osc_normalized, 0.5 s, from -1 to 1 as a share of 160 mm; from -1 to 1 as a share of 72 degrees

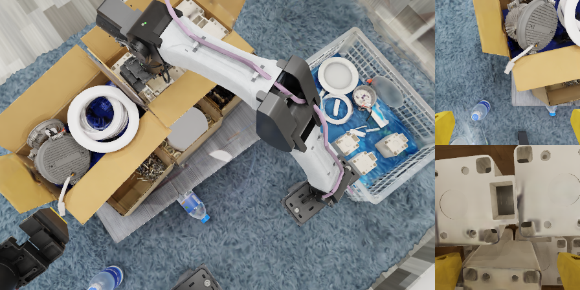R 482 -58 368, 29 9 -95, 11 -99 -6, 79. L 276 275 560, 47 1 -88, -1 -100 -2, 94. Camera 148 -3 996, 15 -11 -98, -61 -79 0

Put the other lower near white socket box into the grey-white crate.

[0.000, -0.001, 0.000, 0.000, 0.001, -0.002, -0.68, 0.000, 0.000, 0.000, 0.000, 0.000, 0.000, -1.00]
